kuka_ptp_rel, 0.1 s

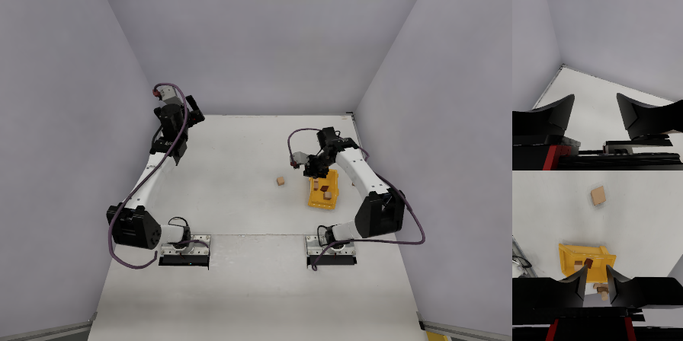R joints 10 83 67 -62 -16 -75, 279 -245 148, 14 31 -94, 99 1 15, 40. L joints -9 76 69 -3 -18 -14, 439 287 341, 96 19 -19, 23 -94 24, 92. Camera -170 12 967, 49 0 -87, 0 -100 0

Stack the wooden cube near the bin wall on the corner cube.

R: PTP_REL {A1 -4.01, A2 -0.48, A3 0.02, A4 -1.65, A5 -2.14, A6 -2.19}
R: GRIP(40.1)
